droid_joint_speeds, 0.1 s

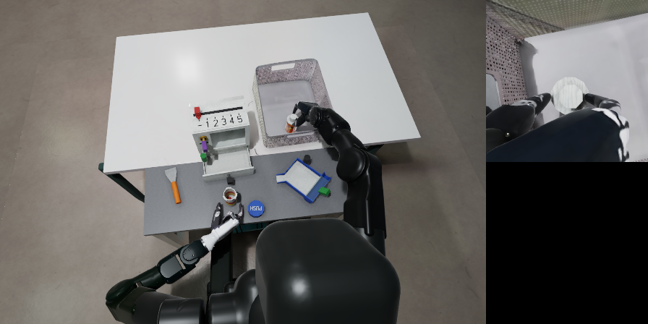R joints -92 -24 130 55 69 11 13, 655 -175 86, 7 46 -89, 99 -15 1, 41, tips -15 77 174, -17 139 183, -23 96 122, -42 99 120, -60 102 115. L joints -10 41 -57 -23 153 6 0, 338 106 37, 98 -9 -16, -10 -100 -2, 68, tips -4 82 171, -7 164 179, 4 105 117, 24 109 118, 42 111 116. Camera 63 58 1043, 40 -1 -91, -8 -100 -2

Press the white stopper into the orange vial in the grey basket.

[0.00, 0.03, 0.02, 0.05, -0.01, 0.01, 0.07, 0.47, 0.000, 0.000, 0.000, 0.000, 0.000, 0.000, 0.000, 0.000, 0.000, 0.000, 0.000, 0.000, 0.000, 0.000, 0.000, -0.13, -0.09, 0.03, 0.24, -0.09, 0.05, 0.10, 0.22, 0.000, 0.000, 0.000, 0.000, 0.000, 0.000, 0.000, 0.000, 0.000, 0.000, 0.000, 0.000, 0.000, 0.000, 0.000]
